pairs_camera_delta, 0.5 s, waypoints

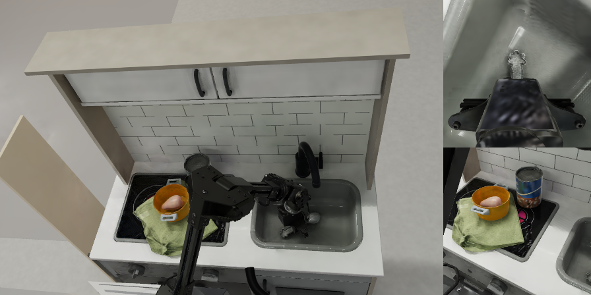R 175 183 981, 19 60 78, -40 -67 62, 13. Camera 927, -18 -60 -78

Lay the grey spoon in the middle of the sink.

position x=+4 y=+4 z=+5 rotation rx=+0.7 ry=+0.7 rz=+0.1 grip=+19
